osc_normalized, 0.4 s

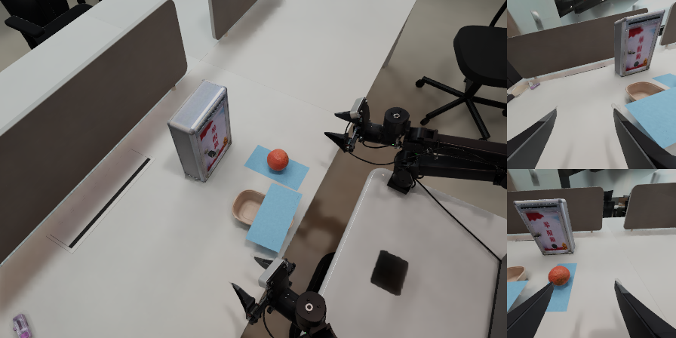R 261 -266 169, 97 10 -22, 10 -99 -5, 88. L 231 255 149, 99 -7 -14, -9 -98 -19, 85. Camera 104 419 956, 30 -44 -85, -83 -56 0

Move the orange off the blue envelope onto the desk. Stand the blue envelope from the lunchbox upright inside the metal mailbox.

[0.220, 0.282, -0.078, -0.189, 0.604, 0.215, -1.00, -0.148, -0.330, -0.046, 0.605, 0.136, -0.077, -0.56]
